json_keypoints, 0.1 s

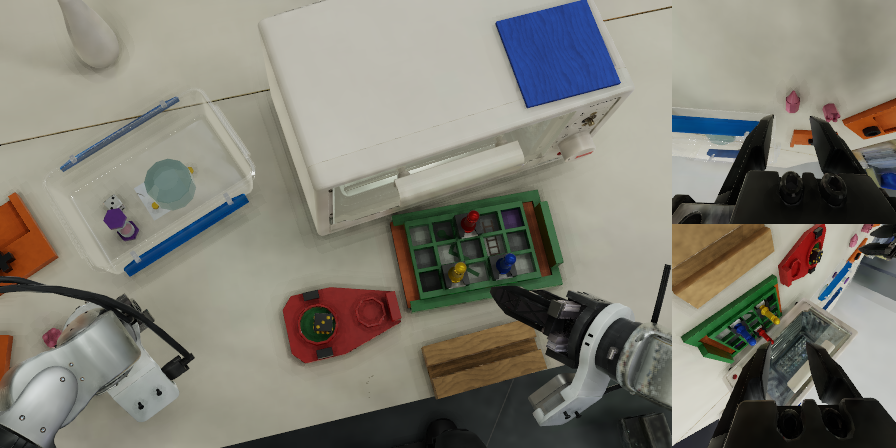R 224 -174 122, 60 51 -61, 11 71 70, 34. L 290 221 51, 33 17 -93, -43 90 0, 36. Camera 142 16 819, 25 -5 -97, -21 -98 0
{"right": {"points": [151.6, -235.5, 195.3, 220.8, -193.3, 102.8, 226.5, -154.8, 140.5]}, "left": {"points": [249.5, 201.6, 162.8, 277.3, 246.8, 51.5, 301.7, 196.0, 51.3]}}

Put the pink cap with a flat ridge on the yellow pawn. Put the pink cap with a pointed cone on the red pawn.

{"right": {"points": [145.2, -237.3, 186.5, 208.1, -207.6, 84.9, 211.1, -161.7, 115.1]}, "left": {"points": [249.6, 201.7, 162.8, 277.1, 247.4, 51.5, 301.9, 195.5, 51.3]}}
